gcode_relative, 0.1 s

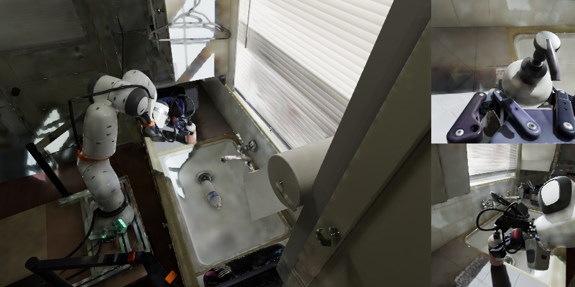R 516 318 99, 74 -17 -65, -19 -98 3, 65. Camera 132 -757 1091, 33 64 -70, 89 -46 0

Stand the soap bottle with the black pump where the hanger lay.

G91 G1 X-0.1 Y-0.2 Z0.5 A0.0 B0.2 C0.0 S25.4
